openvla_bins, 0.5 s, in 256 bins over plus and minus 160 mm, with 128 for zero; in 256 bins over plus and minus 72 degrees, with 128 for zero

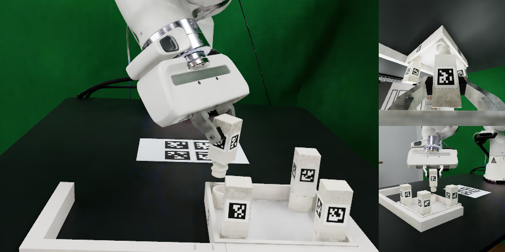R 47 6 601, 48 87 -11, 58 -21 79, 30. Camera 289, 5 -96 -28

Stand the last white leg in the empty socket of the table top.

131 133 122 121 129 119 0
